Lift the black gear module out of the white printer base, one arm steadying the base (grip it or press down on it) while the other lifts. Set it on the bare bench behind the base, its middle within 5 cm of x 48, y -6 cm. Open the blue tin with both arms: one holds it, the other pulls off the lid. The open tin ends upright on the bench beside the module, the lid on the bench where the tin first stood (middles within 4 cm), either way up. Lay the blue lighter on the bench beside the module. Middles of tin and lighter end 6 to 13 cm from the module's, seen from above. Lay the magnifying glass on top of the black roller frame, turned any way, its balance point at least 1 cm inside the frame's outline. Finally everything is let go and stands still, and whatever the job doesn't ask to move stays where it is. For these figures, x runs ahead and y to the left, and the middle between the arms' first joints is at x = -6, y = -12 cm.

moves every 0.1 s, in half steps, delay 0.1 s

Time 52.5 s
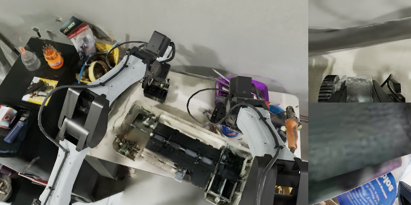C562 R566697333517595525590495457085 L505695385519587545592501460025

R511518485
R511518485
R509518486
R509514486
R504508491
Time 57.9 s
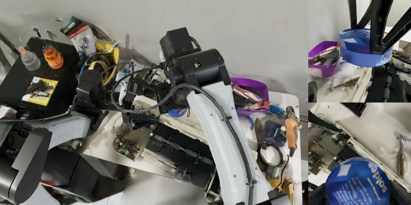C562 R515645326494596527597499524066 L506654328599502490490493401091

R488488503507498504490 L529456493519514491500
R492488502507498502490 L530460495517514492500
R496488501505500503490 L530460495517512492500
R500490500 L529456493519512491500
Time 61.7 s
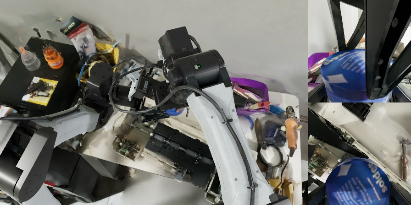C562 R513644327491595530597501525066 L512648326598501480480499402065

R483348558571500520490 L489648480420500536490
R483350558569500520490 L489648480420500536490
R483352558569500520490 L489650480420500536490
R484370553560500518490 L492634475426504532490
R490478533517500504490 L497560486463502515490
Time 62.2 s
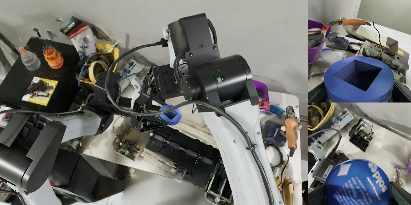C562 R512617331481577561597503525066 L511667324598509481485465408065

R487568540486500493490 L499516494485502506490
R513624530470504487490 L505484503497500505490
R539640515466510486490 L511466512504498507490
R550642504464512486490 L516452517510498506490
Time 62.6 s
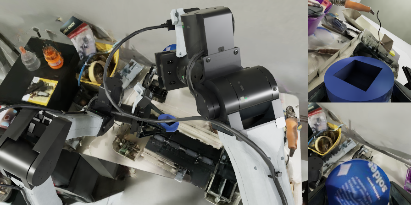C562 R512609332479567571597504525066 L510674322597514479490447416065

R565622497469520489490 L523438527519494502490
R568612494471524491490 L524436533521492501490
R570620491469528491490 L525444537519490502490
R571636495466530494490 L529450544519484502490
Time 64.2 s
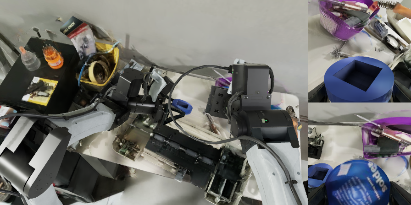C562 R549644328507578562598507480066 L522674336591540511530452418065

R536640485465514508490 L523474552518476508490
R543660481463516509490 L528476555519472510490
R532644480463512509490 L526472547518480506490
R516632480463508509490 L518470541517486502490
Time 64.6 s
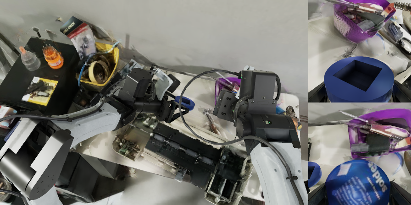C562 R555651328510579561596509472066 L524675340586547521543457420065

R516640482461508507490 L519472545517482504490
R526662479458510506490 L525476552518476508490
R521662476456508506490 L527472545517482504490
R514644472456506506490 L523466538516488500490
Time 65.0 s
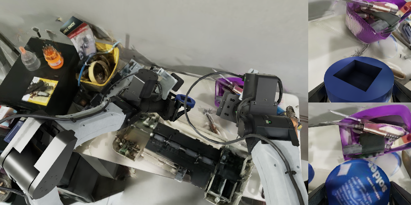C562 R559657329512579559594509468066 L525678343580552529552462424065

R516636472461506507490 L518468541516486500490
R522648472458508506490 L528474555518476508490
R519650469458508506490 L529472551520478506490
R508642465456506506490 L526466541518486500490
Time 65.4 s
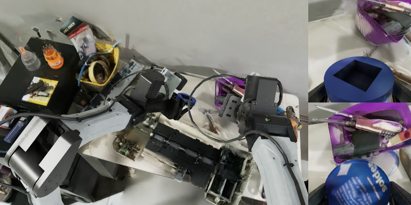C562 R562662330514581557593509465066 L527680346574557536561466428065

R510644463458506504490 L521474546517478504490
R514644464457506502490 L528482563519468510490
R513642462457506502490 L529480559518472508490
R514646457455506503490 L531486558519470512490
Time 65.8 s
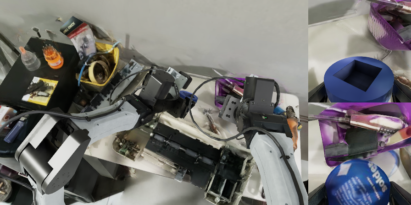C562 R564668331515582555593508463066 L529682349565561544570473434065

R512640456455506503490 L524494566520464514490
R514644457455506503490 L526500582523456517490
R510638454455504503490 L520492567519464512490
R509636453457504502490 L513502569519462512490
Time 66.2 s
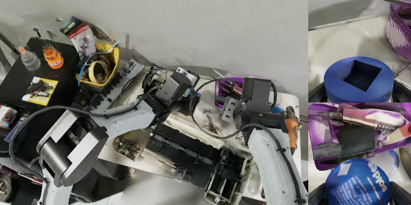C562 R565673333516584552592506462066 L533688355551566555581483444065

R511636450457504502490 L508508574522458513490
R513644450455506501490 L508516586524458513490
R510640446455504503490 L505504565520468507490
R509642444455504503490 L498506562518470508490
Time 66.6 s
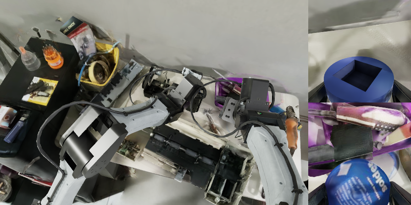C562 R567677334518585550592504460066 L534696363534568565590494458065

R509640444455504503490 L492494560519476504490
R507634445457504502490 L498486552516482500490
R507638443455504501490 L490496544515488501490
R506638441455504501490 L493506531510492500506
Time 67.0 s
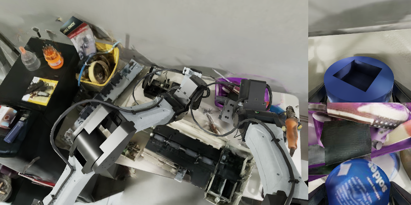C562 R568681334519586548591502459066 L533698367526566570594500466065

R506632439455504503490 L496506528510494498500
R503628437456502504490 L495504524508496498500
R500626432456502504490 L495504522506496501500
R502636432453502503490 L494516518506496501500
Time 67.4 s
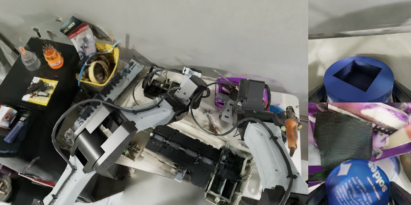C562 R569683335521585548591501459066 L533698368525565572595500467066

R502636432453502503490 L494516518506496501507
R502636430454502505490 L494514516506496501500
R501636426452502505490 L493516514
R500636424450502506490 L493514512
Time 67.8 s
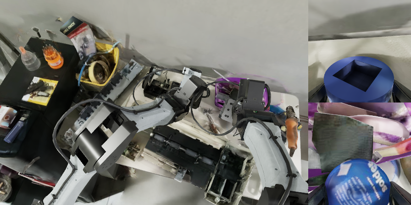C562 R569683336521584549591501458066 L533698369525564573595499468066

R500636422450502506490 L493514512
R500636422450502506490 L493514512
R498634422450502506490 L492514510
R500634422450502506490 L491512506
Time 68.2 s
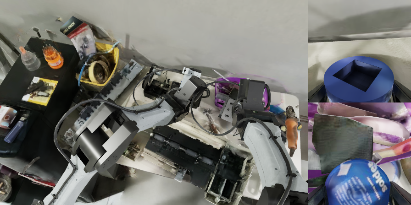C562 R569683337521584550591502458066 L533699370525562574595499469066

R500634422450502506490 L493512504
R500634422450502506490 L492512500
R500634422450502506490 L492512500
R498634422450502506490 L493512498
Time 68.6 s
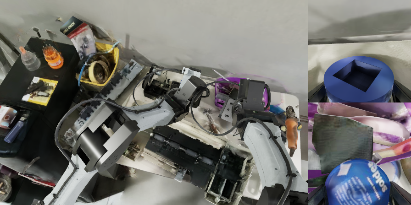C562 R569683337521584550591502458066 L533699371525561575595499469066

R498634422450502506490 L493512498495500503500
R500500500500500500490 L500500500500500500500
hold
R500506498
R500518492492500502490
R499534488488500501490
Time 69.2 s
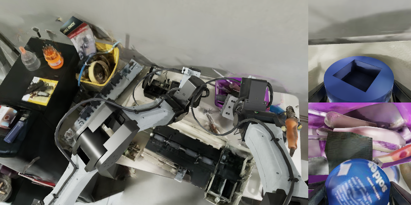C562 R569679338522581554591503459066 L533699371525561575595499470066

R498540484486500501490
R498540484486500501490
R498526474484500502490 L498508499499500502505
R495512462482500502490 L495514497495502503500
R495512446474500502490 L494522493495502503507
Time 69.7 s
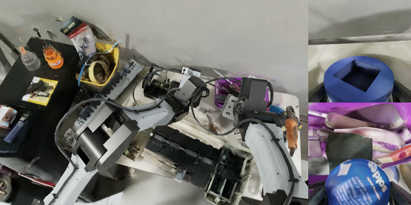C562 R569679338522582553591503459066 L533699371525561575595499469066

R495508437468502504490 L493530489
R496500448474502502490 L493530489
R496500450474502502490 L493532487495502503500
R496504450476502502490 L492534485495502505500
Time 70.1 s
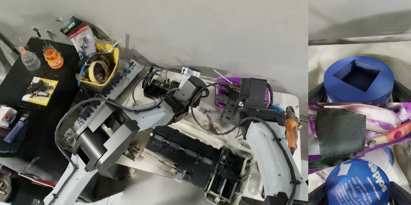C562 R568680331521588543591499458066 L533699371525560576595499470066

R497506451476502502490 L494536483493502506500
R497506455478502503490 L492538483493502506500
R499504461480502503490 L494540483491502506500
R499502469484500502490 L493540481491502506500
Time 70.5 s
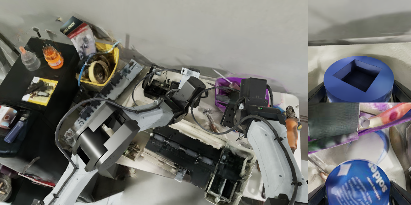C562 R568681326520592535591496458066 L533699371525559577595498470066

R499502471484502502490 L493538481491502506500
R499506469484502502490 L493536481491502506500
R498506467482502502490 L493536481491502506500
R499510469484502502490 L494534483491502506500
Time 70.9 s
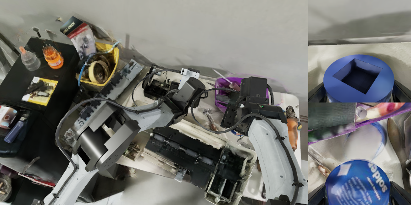C562 R568680324519593530591495459066 L533700372525559577595498470066

R500508475488502501490 L496532483491502506514
R502510481490502500490 L496528484491502506514
R503508485492502500490 L502510491496502501509
R501508485492502500490 L506502492
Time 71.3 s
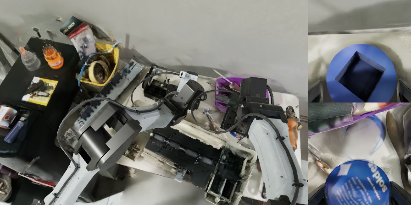C562 R567680322519594528591494459066 L531703371523561576596500471079

R501508487492502500490 L506502492
R502506489494502501490 L506502492
R501506494 L504502493
R501506496 L503502495
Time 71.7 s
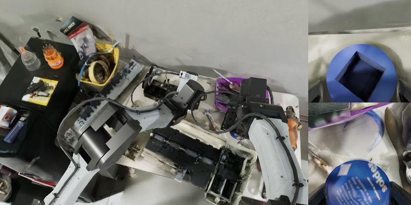C562 R568680321519595526591493459066 L531703371523561576596500471079

R500506498 L503502495
R500504500 L503502495
R500504500 L503502495
R500504500 L503502495
L503502495
L503502495
R498504500 L503502495
L503502495
L505502495
L505502495
L503502495
L503502495
R500520508502498500490 L501474485
R502538516506498499490 L501448477
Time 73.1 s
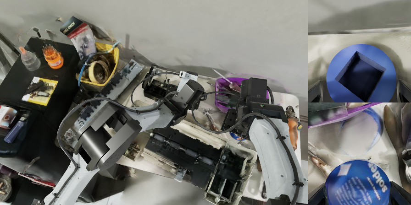C562 R568681321519595525590493458066 L531703371523561576596500471079

R503548520506498499490 L493420471
R502552516 L488394468
R503544520506498499490 L493368471
R504530516508498498490 L503362487512502491500
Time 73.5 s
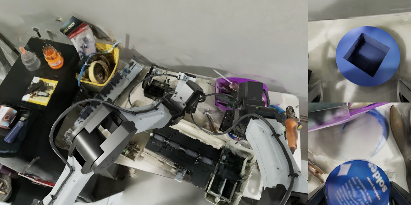C562 R568687323519595526590493458066 L527703365519569570595504470079

R503530514506498499490 L508340498519500483500
R502522510 L515352511522500480500
R502528510 L508342506522498478500
R502534508 L505332503522498478500
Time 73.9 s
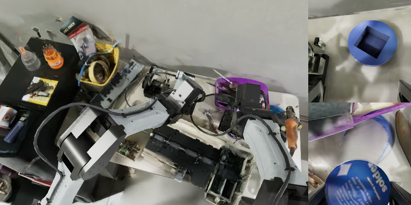C562 R569691325520594529590494458066 L523696360517572567595507469079

R503530503 L508346506522498478500
R502524500 L513358513523498476500
R502524501 L498364507519498477500
R503532505 L479364497516498480500
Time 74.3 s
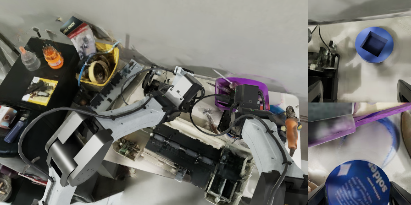C562 R569694327520594529590494457066 L521688358517573567595507469079

R501536504 L477360497516498480500
R500538500 L467354498515498478495
R500534500 L454364499513496478495
R500530500 L452382497512496483500
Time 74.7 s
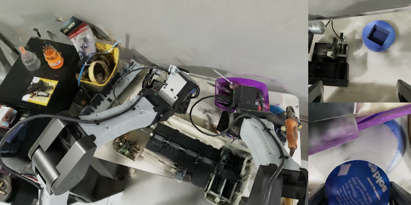C562 R569698328520594529590494457066 L515681353517576563594506468076

R500522498 L449390494510498483500
R501516496 L449392492508498484500
R501510496 L451396491508498484500
R501508494 L447394492510498483493
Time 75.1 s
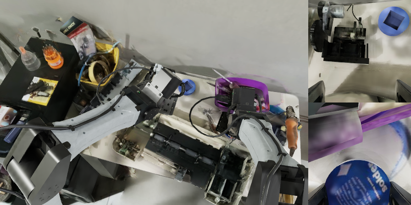C562 R569700328520594529590494457066 L504677349514580558595505469075

R499510494 L444396489509500486493
R498510492 L446404490509500486500
R499508494498498500514 L444404491509500487500
R499506496500498500513 L441408487509500487500
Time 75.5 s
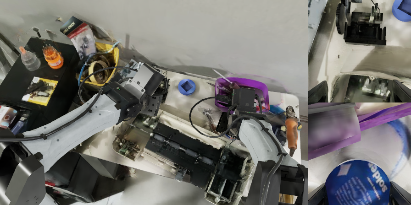C562 R569701328520594529590494457066 L492673344513585552595504470068

R500502498500498500511 L446412488509500487500
R500486502 L443412487509502487492
R502468508 L439412488510502489492
R502460510 L444418489510502489500
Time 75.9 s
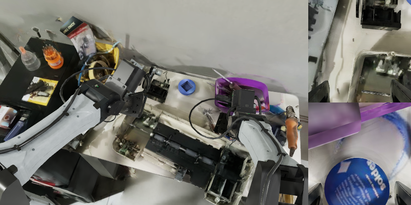C562 R569702327520594528591493458078 L481669339512588545595503470063

R502446516 L441418487510502491500
R502440516 L439420484508502492500
R501442512 L443424487510502491500
R509430494504500501488 L441424485511502493493
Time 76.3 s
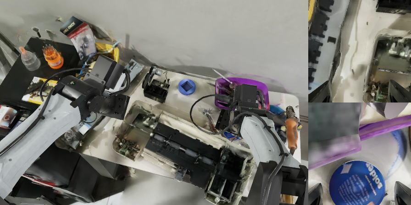C562 R570697329520594528591493459078 L469666334510592538596502471061

R517420475508500500488 L439424484511504493493
R519414469510500500494 L443424487511504493500
R518406456514498499484 L444424489513504495500
R511416444512494497484 L447422492515506494500
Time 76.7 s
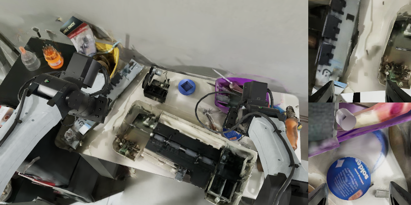C562 R573689327520593531590494458063 L457664328508595529596500473055

R510422430510492498491 L445418495517506494500
R506440449508494498500 L462420505521506495500
R505444445510494498482 L462420505521506495493
R503452436510492498482 L457424502520506497493
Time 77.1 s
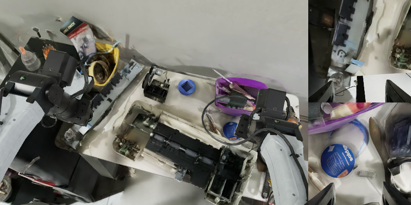C562 R575679318521591536591495459047 L448661324507597522596499473053

R503450419510492498491 L444424497520504497500
R503452444512494497500 L458428504522504499500
R499468443512494497484 L459430502522506499500
R494490432510492498484 L453430501521508501500
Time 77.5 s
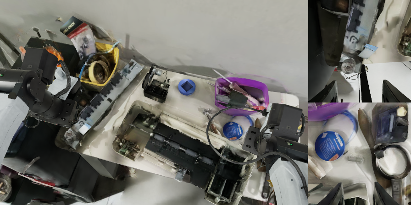C562 R577673308521589540592496461030 L440658320507598517596497473048

R495500413507492496491 L437430497519506502500
R499486443509494496500 L453434503521506503500
R499492453511492495489 L457440500521508503492
R498510449511492495489 L452444499519508504492
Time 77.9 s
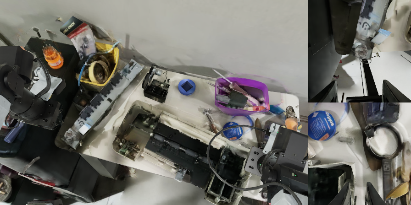C562 R577674296522588542592495462015 L431655317508599512596496473046

R497528427509492496500 L437444497517506504500
R496512450511494495500 L450446504520506506500
R502516467513492495500 L451454503518508508500
R508528473513492495500 L447458502518508508500
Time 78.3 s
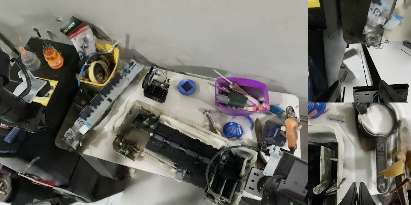C562 R577680284522588543593495463005 L423653313508599508596494474041

R510540465513492495500 L439458502518506508500
R507524476513492493500 L449460508521506509500
R510514500515490492500 L455464509523508509500
R516510515515490492500 L459466510523508511500
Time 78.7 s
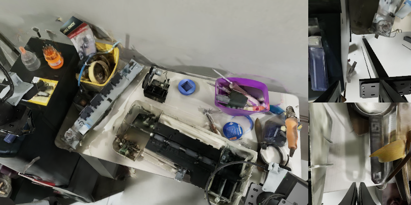C562 R578688276522587544593495464005 L415652310509600505596493473041

R518516514511492495500 L455466509523504511500
R517514512509494496500 L460468512523506511500
R514508515511494495500 L466468514523506511500
R508498517511494495500 L476466518523504511500
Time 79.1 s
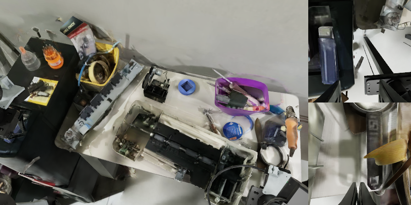C562 R580693276522586546594494466005 L410653308509599504596492473041

R508496517510496498500 L478466520523504511500
R508496517508496498500 L478468518523502511500
R510502516508498498500 L473468517523502511500
R508502515508496498500 L471468517524502513500
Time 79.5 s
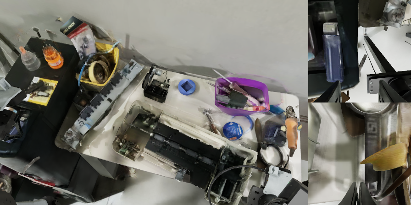C562 R582695277522585547594494467005 L408653307510599504596492471041

R508500515508498498500 L474468519524502513500
R505496513508498498500 L478468522524502513500
R503492512508498498500 L483468523524502513500
R502490510506498499500 L485468524524502513500
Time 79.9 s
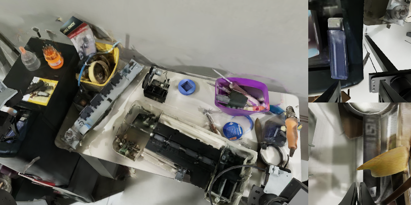C562 R583696278522585548594494467005 L406654307510599504595492471041

R500492508 L485466524524500513500
R500492508 L485466524524500513500
R500490508 L485466524524500513500
R500490508 L487468522523500511500
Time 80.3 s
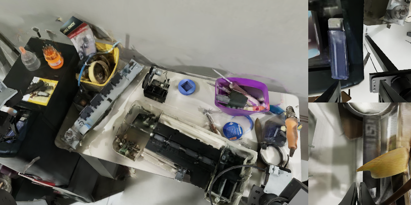C562 R583696278522585548594494467005 L406653307509599505595493470041

R499492506 L490474519519500510500
R501492506 L495482512514500507500
R503492503 L498492507507500502500
R503494503
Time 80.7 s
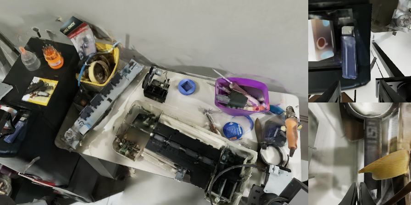C562 R583696279522584549594495468005 L404649309505599514595500470041

R500494502
R500496502
hold
hold
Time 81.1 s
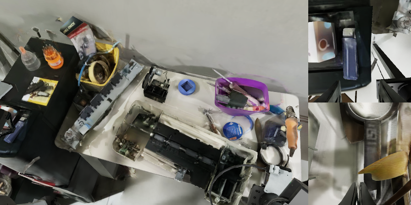C562 R583695279522584550594495468005 L404649310505599515595500470041

hold
R509500496500502500512 L489524498496498501500
R519500491500502500512 L481546498
R524500490500502500521 L477564497494496499500
